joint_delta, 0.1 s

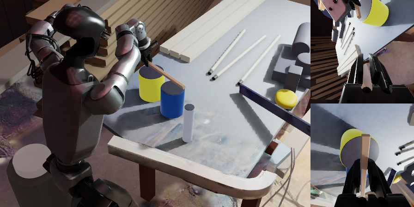R joints -128 2 88 57 22 60 77, 344 58 152, 27 -5 -96, 96 -4 28, 11. L joints -47 96 -32 33 -37 -61 -65, 298 256 203, 53 -63 -57, -56 25 -79, 10. Camera -428 -830 957, 51 56 -65, 74 -67 0

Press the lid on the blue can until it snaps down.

R510493502488496508480489 L500500500500500500500501
